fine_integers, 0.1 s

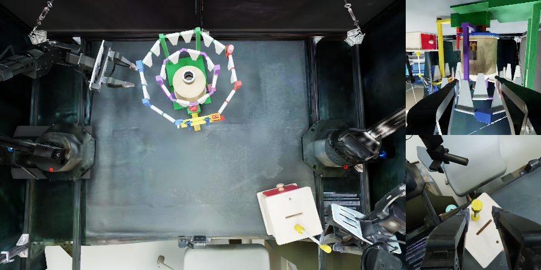R -234 -306 288, -63 34 -70, 48 88 0, 28. L 232 206 141, -21 -91 -35, 98 -21 -4, 46. Camera -20 6 857, 9 -2 -100, -1 -100 2
-23379,-30574,28808,-5803,-22882,-2482,2811,23198,20565,14116,16445,13655,-11772,4616

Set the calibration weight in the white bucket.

-23871,-30680,28308,-5845,-23000,-2409,2856,23201,20562,14091,16442,13683,-11781,4722
